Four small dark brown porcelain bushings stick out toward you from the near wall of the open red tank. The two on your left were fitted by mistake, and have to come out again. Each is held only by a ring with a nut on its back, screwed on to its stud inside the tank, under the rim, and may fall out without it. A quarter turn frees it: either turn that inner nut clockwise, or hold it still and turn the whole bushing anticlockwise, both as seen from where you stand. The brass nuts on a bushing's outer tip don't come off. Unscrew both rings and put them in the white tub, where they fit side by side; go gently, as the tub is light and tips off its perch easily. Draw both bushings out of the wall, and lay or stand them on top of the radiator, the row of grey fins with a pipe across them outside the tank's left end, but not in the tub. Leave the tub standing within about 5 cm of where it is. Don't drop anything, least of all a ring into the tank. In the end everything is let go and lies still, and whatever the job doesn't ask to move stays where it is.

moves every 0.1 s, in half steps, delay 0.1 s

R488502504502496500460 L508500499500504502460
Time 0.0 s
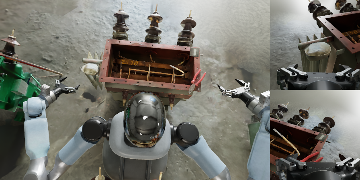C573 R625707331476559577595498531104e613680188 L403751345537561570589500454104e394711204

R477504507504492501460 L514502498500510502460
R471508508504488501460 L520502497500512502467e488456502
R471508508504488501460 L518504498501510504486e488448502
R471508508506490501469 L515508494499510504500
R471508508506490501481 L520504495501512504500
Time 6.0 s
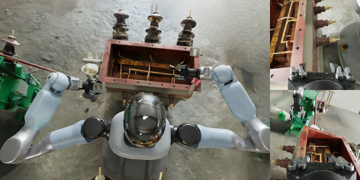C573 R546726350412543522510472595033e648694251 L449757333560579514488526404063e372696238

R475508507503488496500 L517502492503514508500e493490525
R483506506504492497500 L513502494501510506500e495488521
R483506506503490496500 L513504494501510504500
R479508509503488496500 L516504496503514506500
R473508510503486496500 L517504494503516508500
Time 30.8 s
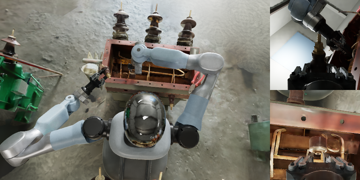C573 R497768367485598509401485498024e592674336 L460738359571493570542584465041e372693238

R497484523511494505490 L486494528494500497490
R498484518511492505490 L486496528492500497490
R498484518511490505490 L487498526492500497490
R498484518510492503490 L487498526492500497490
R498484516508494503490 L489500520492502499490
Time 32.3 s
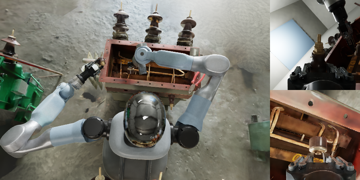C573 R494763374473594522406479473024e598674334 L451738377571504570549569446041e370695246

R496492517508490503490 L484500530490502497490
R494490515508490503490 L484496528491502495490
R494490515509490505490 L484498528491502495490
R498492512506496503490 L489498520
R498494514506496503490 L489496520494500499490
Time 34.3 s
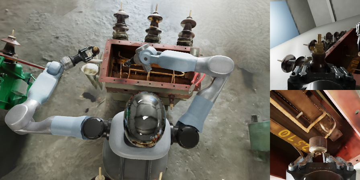C573 R484759381452584527427479435024e601671331 L439743400578519559551534421041e369696271

R496490519508488503490 L482502529489502493490
R494490519508488503490e493472495 L484506528487502494490
R493486521508486503490e487462494 L485510526485504494490
R497486523512486500490 L485514526485506494490
R497486525510486501490 L483516524485504494490
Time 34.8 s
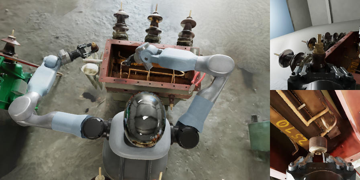C573 R481758382446581525437482425024e600668330 L437745407582521553550520416041e370696281

R496490517506490501490 L485514520489502495490
R497488521508490501490e485468494 L488514518489504495490
R492486517508486503490e481460494 L490520517485504494490
R497482523510484501490 L490524519485504492490
R497482525510484501490 L488524518485506492490
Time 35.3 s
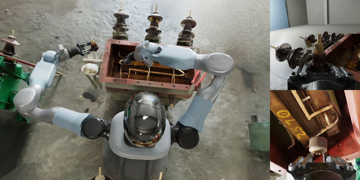C573 R479756384442578522448485416024e597663330 L435749411585523548547507412041e372696291

R498488518508492501490 L490518513489504495490
R498488518506492499490e483472496 L491518511
R496486517506488499490e477466495 L497522506
R499480524510486499490 L503528506
R499482524508488501490 L503526506
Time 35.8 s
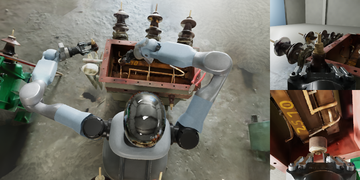C573 R476753385439577518459488410024e594660330 L434755414586523544546500411041e375698298

R497484521506490501490 L501524504
R498488516506494501490 L499516504
R500488516506492499490e488484498 L498514502e506494513
R500488514506490499490e486482498 L498512502e506494513
R499484520508490499490 L498514502
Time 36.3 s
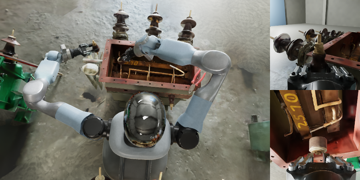C573 R475752386437576514468490406024e592658330 L435761415586523544546499411041e377699301

R500484518506492499490 L499508504
R500486518506492499490 L500512502
R500486518506494499490 L500512500
R500488516506494499490 L500510500
R500486514506494501490 L498508500
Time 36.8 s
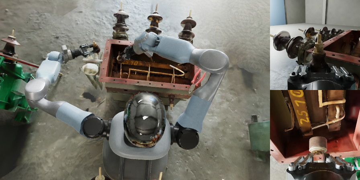C573 R474750388436576511476493403024e589657330 L435764415586523544546500411041e378700304

R502488516 L498504500
R502488516504496499490 L498504500
R500488514504492499490 L498506500
R500486516506492499490 L500508500
R500486518506492499490 L500508498e505494509
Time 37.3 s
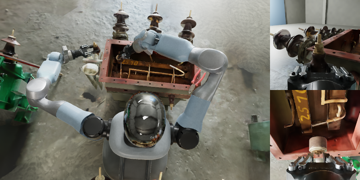C573 R472748388435576508482494402024e588657331 L435766415586523544546500411041e378700305

R500486516506492499490e501508504 L498506500e505492509
R500486518506492499490e503512506 L498504500
R498486514504492501490 L498502502
R498486516504492501490 L498504502
R498488514504494499490 L498504500
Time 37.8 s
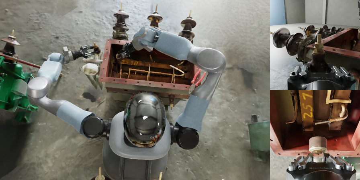C573 R472746389435576504490497401024e587658332 L435768415586523544546500411041e379700306

R500490514
R503494510e506506501
R505494509e508506499
R503494510
R503496510
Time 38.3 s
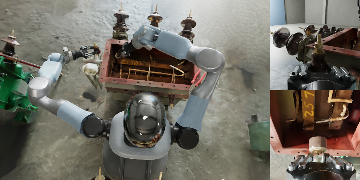C573 R471745390435576503492498400024e586658333 L435768415587523544546500411041e379700307

R503496508
R503498504
R501498504
R500498502
hold
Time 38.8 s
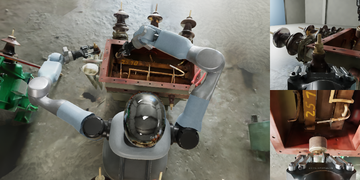C573 R472745391435576504492498400024e586659333 L435768415587523544546500411041e379700307

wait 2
L500506502
L502510502498500502490
L502512502
L500510502
L503508504
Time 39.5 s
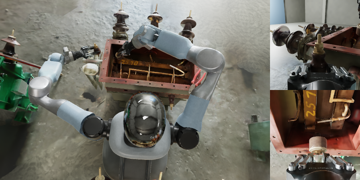C573 R472745391435576504492499400024e586659333 L435770416586524544546500411041e380701307

L500510502
L500506502
L500506500
L500506500
L500508500
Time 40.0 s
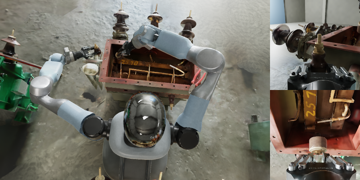C573 R472745391435576504492499400024e586659333 L435772416586524544546500411041e380702308

L500510500
L498506500
L498506500e503492506
L500506502e503492508
L502504502
